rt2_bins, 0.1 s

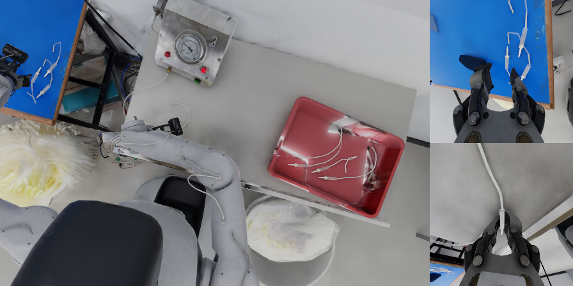R 313 118 13, 8 -12 -99, -83 -55 0, 8. L 426 698 102, 47 31 -82, -18 -88 -44, 35. Camera 289 -120 1092, 6 1 -100, 25 -97 0

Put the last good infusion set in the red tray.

0 129 128 139 128 128 128 255 128 128 128 128 128 128 179
